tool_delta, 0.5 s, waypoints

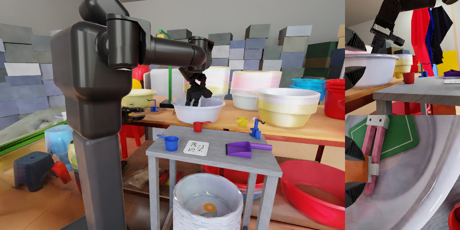R 121 273 1091, -14 94 32, -87 5 -50, 34. L -173 272 977, 100 -10 0, 10 99 11, 25. Camera 360, 0 28 96, 100 0 0

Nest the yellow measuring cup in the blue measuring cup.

R503490487502500500499 L500500500500500501501
